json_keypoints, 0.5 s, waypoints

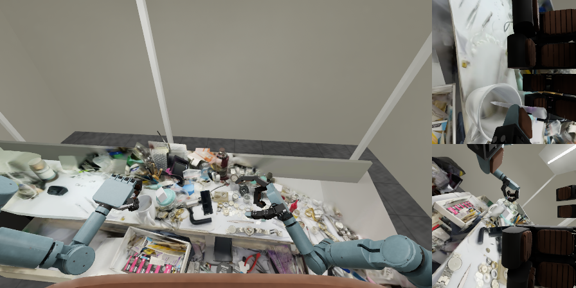R 422 -101 235, -16 89 -42, -96 -23 -13, 100, tips -76 -56 119, -103 -168 115, -80 -182 111, -14 -81 61, 5 -92 52. L 502 341 157, 20 5 -98, 97 13 21, 6, tips -70 86 96, -66 99 99, -43 107 97, -12 83 62, 8 92 53. Base. Camera 57 0 794, 78 1 -63, 1 -100 -1
{"right": {"points": [441.6, -208.5, 285.1, 479.7, -87.3, 242.2, 364.5, -115.4, 227.2], "thumb": [-76.4, -56.4, 119.0], "index": [-102.9, -168.0, 115.3], "middle": [-80.0, -182.5, 110.8], "ring": [-14.1, -81.4, 61.3], "little": [5.4, -91.7, 52.5]}, "left": {"points": [477.3, 335.7, 274.4, 514.2, 343.1, 159.7, 489.0, 339.7, 154.3], "thumb": [-70.1, 86.0, 95.6], "index": [-66.2, 99.4, 98.5], "middle": [-42.8, 106.8, 96.9], "ring": [-12.1, 82.7, 61.5], "little": [8.3, 91.6, 52.7]}, "base": [0.0, 0.0, 0.000]}

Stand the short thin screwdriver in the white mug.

{"right": {"points": [441.7, -208.5, 285.2, 480.7, -87.1, 242.3, 363.5, -115.7, 227.0], "thumb": [-76.3, -56.6, 118.9], "index": [-102.6, -167.5, 115.5], "middle": [-79.7, -181.9, 111.0], "ring": [-14.1, -81.4, 61.5], "little": [5.4, -91.8, 52.7]}, "left": {"points": [479.0, 326.6, 229.9, 520.6, 332.1, 116.8, 496.3, 329.2, 110.5], "thumb": [-70.8, 86.1, 95.8], "index": [-66.3, 99.8, 98.9], "middle": [-42.9, 106.9, 96.9], "ring": [-12.1, 82.5, 61.1]}, "base": [0.0, -0.1, 0.000]}
